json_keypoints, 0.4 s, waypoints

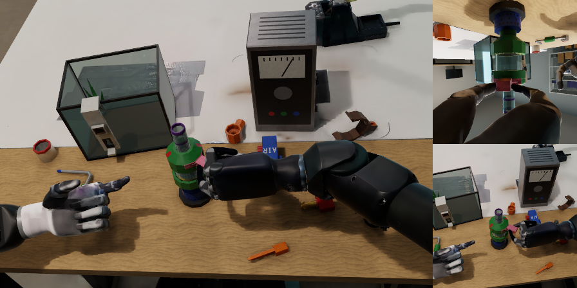R 433 0 126, 53 76 -37, -81 58 5, 17, tips -19 79 180, -21 124 188, -26 87 129, -44 91 126, -64 96 121. L 352 147 168, 7 -61 79, 53 -65 -54, 69, tips 9 82 159, 8 174 162, 19 114 109, 37 109 105, 54 114 103. Camera 12 -189 710, 60 23 -76, 19 -97 -14
{"right": {"points": [369.3, -91.3, 170.4, 447.6, -10.4, 124.8, 417.5, 11.2, 126.6], "thumb": [-18.9, 78.6, 179.8], "index": [-21.1, 123.9, 188.5], "middle": [-26.3, 87.1, 128.5], "ring": [-43.8, 90.8, 126.4], "little": [-64.5, 96.0, 121.0]}, "left": {"points": [343.4, 220.0, 73.2, 375.7, 118.0, 143.6, 327.9, 175.8, 192.4], "thumb": [9.2, 82.1, 158.6], "index": [8.1, 174.3, 161.9], "middle": [19.4, 114.2, 109.3], "ring": [36.5, 109.3, 105.4], "little": [54.0, 113.6, 103.0]}}

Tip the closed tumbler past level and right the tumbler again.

{"right": {"points": [369.2, -91.1, 170.6, 440.7, -5.4, 125.4, 424.4, 6.3, 126.3], "thumb": [-18.9, 78.5, 179.9], "index": [-21.1, 123.4, 188.3]}, "left": {"points": [379.2, 229.5, 65.1, 408.4, 121.8, 127.3, 345.5, 165.4, 170.4], "thumb": [9.2, 82.2, 158.6], "index": [8.1, 173.9, 162.0], "ring": [36.5, 109.4, 105.2]}}
